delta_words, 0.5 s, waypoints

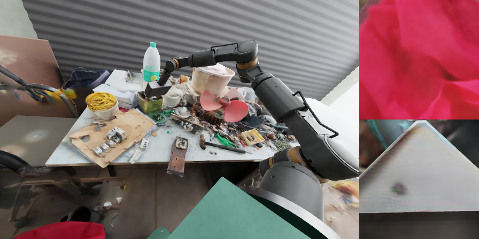R -86 424 694, -29 89 36, 77 0 64, 59. L -532 855 -80, -39 81 43, 72 -3 69, 72. Base. Head -42 45. Camera 511, 13 63 77, 98 -21 0

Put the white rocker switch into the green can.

R down 3 near 1 tipaway 0 open 10 B500500500 E501500
